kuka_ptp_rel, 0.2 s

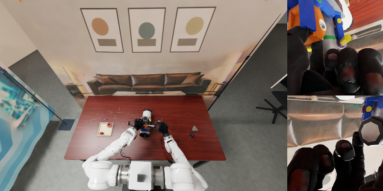R joints -96 -57 62 -95 -62 2 -41, 446 -109 174, 38 73 -57, -87 6 -50, 34, tips -56 -132 168, -28 -171 163, -30 -151 102, -14 -149 95, -2 -130 70. L joints 78 -55 -45 -118 69 20 -22, 440 6 196, 16 -52 -84, 97 -9 24, 14, tips -18 143 197, -6 156 185, -1 133 118, 2 131 100, 14 126 83. Camera -71 -30 1282, 63 4 -77, 4 -100 -2

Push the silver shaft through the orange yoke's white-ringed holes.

R: PTP_REL {A1 0.15, A2 -0.17, A3 -0.12, A4 0.06, A5 -0.09, A6 0.07, A7 0.10}
R: GRIP(25.1)
L: GRIP(7.3)
